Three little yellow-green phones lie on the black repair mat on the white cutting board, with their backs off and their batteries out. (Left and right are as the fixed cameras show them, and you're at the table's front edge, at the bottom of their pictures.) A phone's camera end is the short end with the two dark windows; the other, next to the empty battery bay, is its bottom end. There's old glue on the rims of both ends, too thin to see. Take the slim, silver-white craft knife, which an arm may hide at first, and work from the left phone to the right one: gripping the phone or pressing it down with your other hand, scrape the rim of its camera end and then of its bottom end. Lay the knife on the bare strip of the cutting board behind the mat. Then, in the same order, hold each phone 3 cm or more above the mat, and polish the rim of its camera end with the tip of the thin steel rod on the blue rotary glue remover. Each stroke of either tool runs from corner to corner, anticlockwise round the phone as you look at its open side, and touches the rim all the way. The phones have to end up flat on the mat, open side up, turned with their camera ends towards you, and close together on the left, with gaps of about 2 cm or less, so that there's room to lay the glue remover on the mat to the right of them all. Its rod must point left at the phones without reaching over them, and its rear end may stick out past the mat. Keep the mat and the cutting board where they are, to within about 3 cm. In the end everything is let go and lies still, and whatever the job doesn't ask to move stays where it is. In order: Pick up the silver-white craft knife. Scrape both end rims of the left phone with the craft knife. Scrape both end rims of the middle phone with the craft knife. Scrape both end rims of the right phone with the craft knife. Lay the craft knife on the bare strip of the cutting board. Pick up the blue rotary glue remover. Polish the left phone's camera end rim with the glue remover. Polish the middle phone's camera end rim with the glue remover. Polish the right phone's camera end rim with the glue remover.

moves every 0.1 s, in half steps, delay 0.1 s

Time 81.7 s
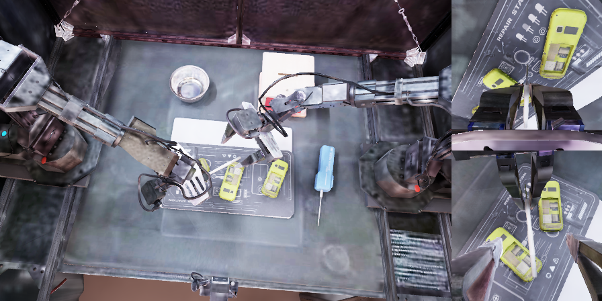C568 R503682320430564469457496590064 L488699312527595517552501415007

hold
hold
R496504496500498498460
R490512497500498498460
R479530489500498496474
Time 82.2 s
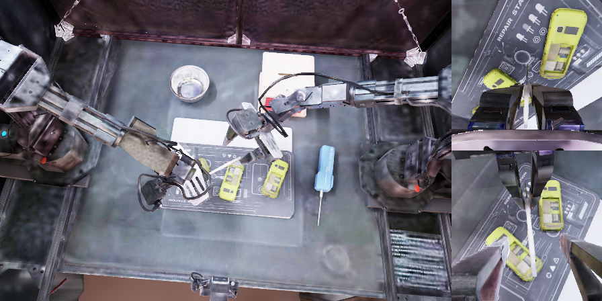C568 R504683320431565469456497590040 L488699312527595517552501415007

R467540486500496494493
R460548479500494494500
R458548473502492494500
R462540474502494496500
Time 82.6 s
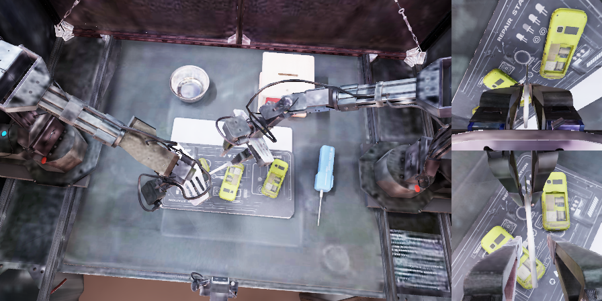C568 R500692319434568467455500589024 L488699312527595517552501415007

R468528478502494498500
R475518482
R477508484
R479508481502496502500
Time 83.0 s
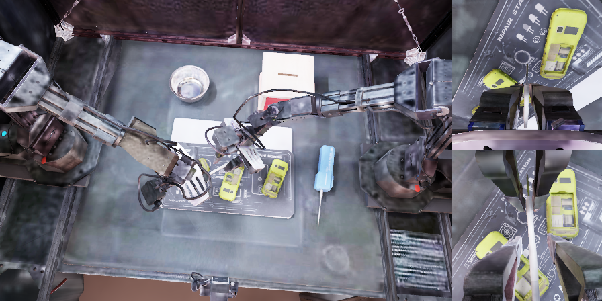C568 R496698317437570466454501589024 L488699312527595517552501415007

R479506483
R481502485500496502500
R485500487
R487494489
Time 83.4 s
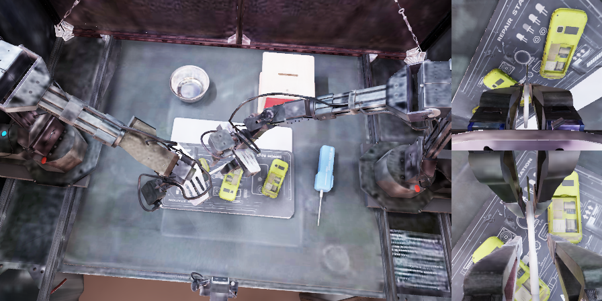C568 R494700316437570466453501588024 L488699312527595517552501415007

R489492491
R491492489
R491492491
R493492490
R493492490
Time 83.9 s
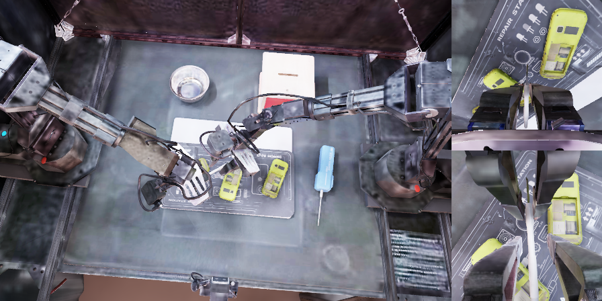C568 R493700315437570466453501588024 L488699312527595517552501415007

R496496494
R496496496
hold
hold
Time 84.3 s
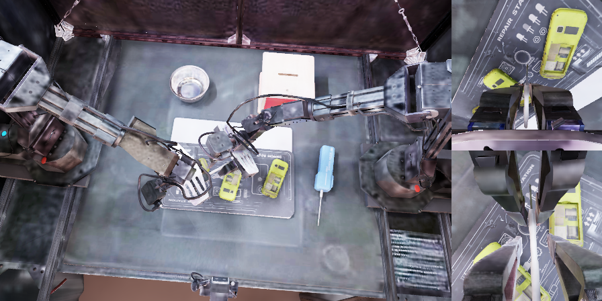C568 R492699314437569465452500588024 L488699312527595517552501415007

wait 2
R500500498500500498476
R498500496500500498476
R498498496500500500489
R498498496500500500493
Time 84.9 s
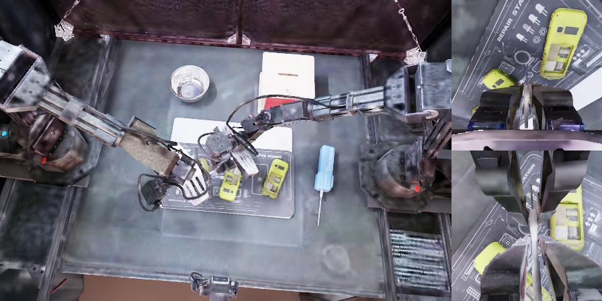C568 R492699314438570465452500587007 L488699312527595517552501415007

R498500498500500500494
R500500498500500500494
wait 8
L500498500500500500540
L500498500500500500540
L498500500500500500540
R500500504 L498500500500500500520
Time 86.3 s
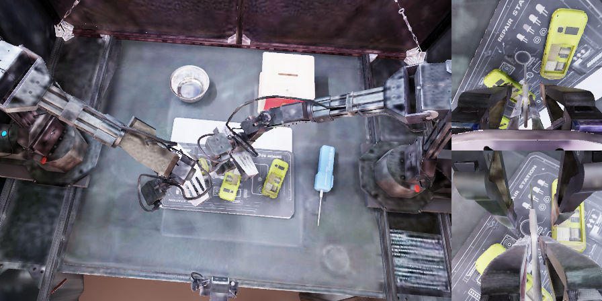C568 R492699313437570465451500587007 L488699312527595517552501414042

R500500504 L500500500500500500507
R500500504
R500500504
hold
R500498506 L498500500
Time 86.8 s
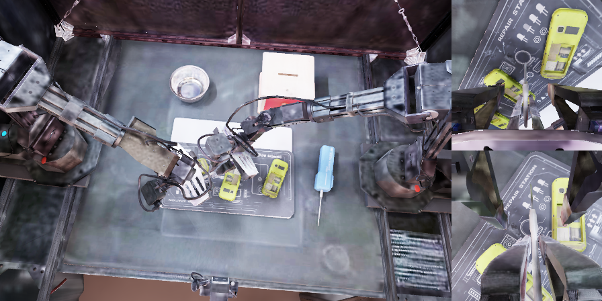C568 R492699313438570465451500587007 L488699312527595517552501414056

R502500504
R515496511498504500494 L490500497
R529496516498508498494 L481500491
R552490523481528489494 L470506496499502510500
R566484522465546484494 L464508502497504520500
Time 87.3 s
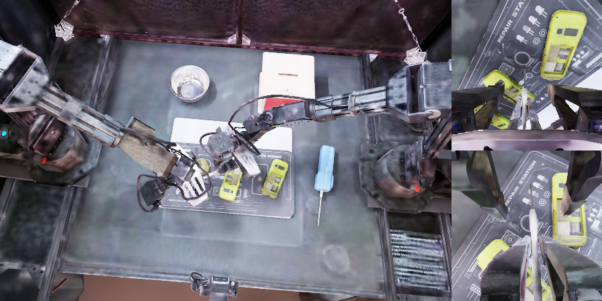C568 R496699315437570466457505590007 L487699311526595517551501414056

R567478508438570476494 L466516524490504535500
R564478494420586471494 L473522544483504545500
R555476480410590470494 L482526557475502548500
R548478475406588468494 L483524551469502544500
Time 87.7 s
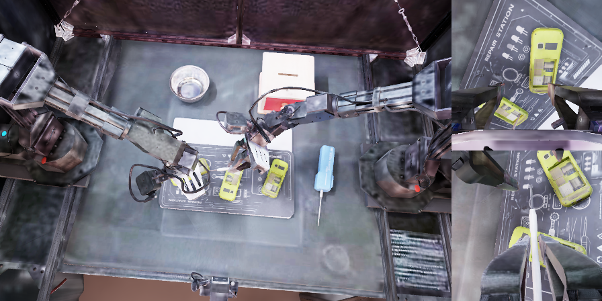C568 R506695314432566467508551586007 L481702317503600508545506411056

R542480475410580470494 L490518535474500532500
R538484475416572472494 L493512520479498521500
R531490480438552478494 L494506504489500511500
R523496482457532485494 L498502500494498504500
